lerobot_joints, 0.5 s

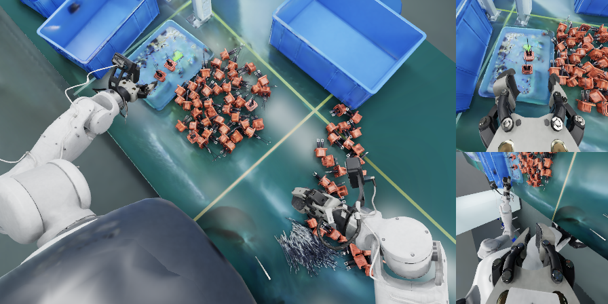R joints 0 -36 10 -102 52 32 61, 377 -62 342, -11 76 -63, 2 -64 -77, 10. L joints 123 -63 -117 -104 49 -4 -14, 336 547 123, 86 22 -47, 26 -97 1, 61. Camera 203 -10 1034, 17 19 -97, 74 -68 0
{"right_j1.pos": -0.3, "right_j2.pos": -36.0, "right_j3.pos": 10.5, "right_j4.pos": -101.5, "right_j5.pos": 52.4, "right_j6.pos": 32.2, "right_j7.pos": 61.3, "right_grip.pos": 8, "left_j1.pos": 122.9, "left_j2.pos": -62.5, "left_j3.pos": -117.4, "left_j4.pos": -103.7, "left_j5.pos": 49.2, "left_j6.pos": -3.6, "left_j7.pos": -13.7, "left_grip.pos": 51}

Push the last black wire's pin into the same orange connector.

{"done": true}
